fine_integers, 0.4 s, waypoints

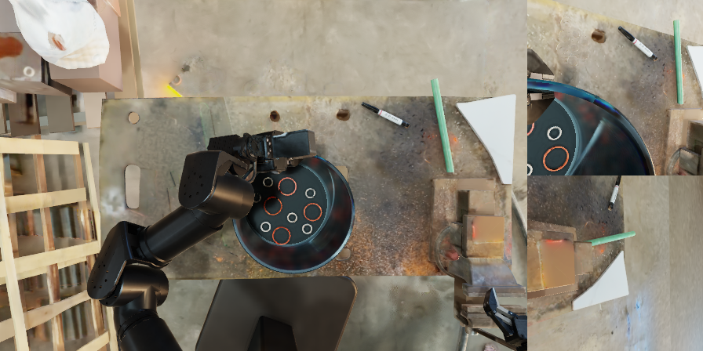R 362 -329 238, 79 21 -57, 27 -96 2, 107. L 472 228 227, 20 -57 -80, -92 -39 5, 11. Camera 398 290 1100, 1 -1 -100, 34 -94 2
36186,-32919,23760,-26707,-3849,-13937,10660,47214,22837,22709,22285,-14514,7064,1097

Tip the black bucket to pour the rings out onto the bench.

36186,-32919,23759,-26707,-3849,-13937,10660,47205,22793,23118,22220,-14538,7110,0
